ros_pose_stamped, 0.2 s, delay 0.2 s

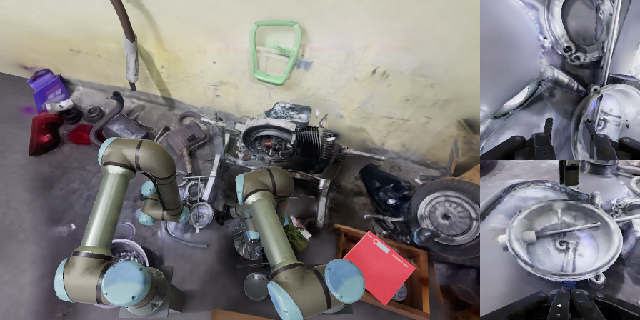R 435 130 15, 9 70 -70, 99 -13 0, 0. L 460 298 65, 2 -37 -93, 5 -93 37, 36. Camera -114 -8 1547, 52 -1 -85, -1 -100 0
right_pose: {position: {x: 0.4355, y: 0.1301, z: 0.0146}, orientation: {x: -0.692, y: -0.611, z: -0.289, w: 0.254}}
right_gripper: {position: 0.0004}
left_pose: {position: {x: 0.4601, y: 0.2985, z: 0.0652}, orientation: {x: 0.981, y: 0.028, z: 0.004, w: 0.191}}
left_gripper: {position: 0.0359}

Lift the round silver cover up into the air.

right_pose: {position: {x: 0.4353, y: 0.1301, z: 0.0146}, orientation: {x: -0.692, y: -0.611, z: -0.288, w: 0.254}}
right_gripper: {position: 0.0001}
left_pose: {position: {x: 0.4590, y: 0.2984, z: 0.0486}, orientation: {x: 0.981, y: 0.028, z: 0.004, w: 0.191}}
left_gripper: {position: 0.0356}
